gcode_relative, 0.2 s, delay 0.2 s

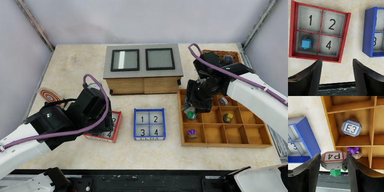R 278 -175 119, 24 14 -96, -21 -96 -19, 43. L 211 155 140, 55 -10 -83, 1 -99 12, 53. Camera -5 -5 709, 50 2 -87, 0 -100 -2

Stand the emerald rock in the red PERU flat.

T1 G91 G1 X-4.2 Y27.6 Z6.3 A3.4 B2.6 C-3.3 S31.5
T2 G91 G1 X-2.0 Y-11.4 Z8.6 A-4.1 B-2.5 C2.4 S53.8
